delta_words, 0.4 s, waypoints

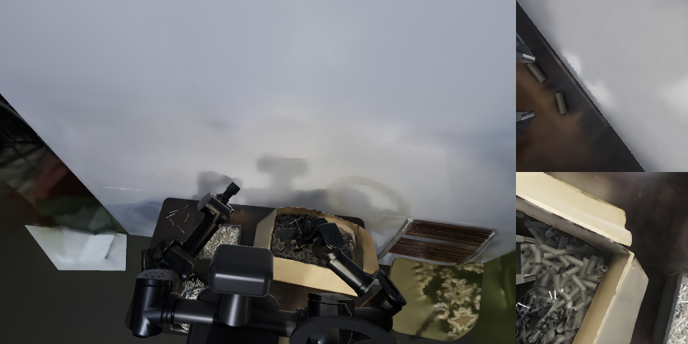R 199 1179 412, -24 97 -5, -23 -1 97, 30. L -125 1258 638, 17 90 39, 74 14 -66, 47. Camera 1357, 2 82 57, 100 -3 0

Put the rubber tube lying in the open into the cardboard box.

R right 18 down 38 away 33 tipnear 1 cw 2 tipright 1 close 30 L left 4 down 8 away 7 tipaway 1 ccw 9 tipright 3 open 5
